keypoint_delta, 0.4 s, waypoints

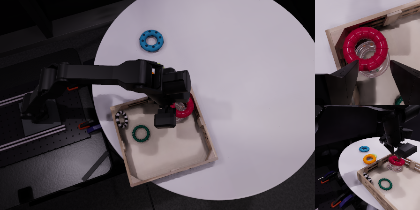R 54 805 258, 39 92 -1, -3 0 -100, 45. Camera 899, 0 95 30, 100 0 0

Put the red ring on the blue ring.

R512509484497502503492503494
